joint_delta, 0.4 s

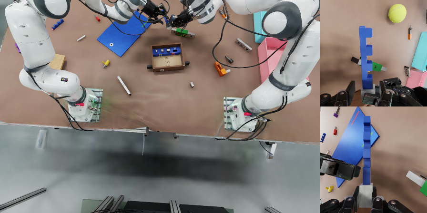R joints 20 31 21 -109 69 153 -39, 507 -13 119, 0 73 -68, 24 -66 -71, 20. L joints -4 36 -35 -106 -54 154 1, 537 20 139, 1 -73 -69, 25 -66 71, 43. Camera -246 9 1035, 22 1 -98, 6 -100 0

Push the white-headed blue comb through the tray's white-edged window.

R500500500500498500500480 L553380471385413479449495
